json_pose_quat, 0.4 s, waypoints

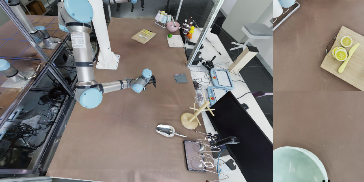R 440 -406 53, -7 28 -96, 23 -93 -29, 3. L 391 817 301, 16 -1 -99, -8 -100 0, 87. Camera 417 -1126 1005, -3 57 -82, 100 7 1
{"right": {"position": [0.440, -0.406, 0.053], "rotation": [0.145, -0.982, -0.120, 0.019], "gripper": 0.003}, "left": {"position": [0.391, 0.817, 0.301], "rotation": [0.004, 0.996, -0.038, 0.082], "gripper": 0.087}}

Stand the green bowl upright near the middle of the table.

{"right": {"position": [0.440, -0.405, 0.103], "rotation": [0.145, -0.982, -0.119, 0.019], "gripper": 0.000}}
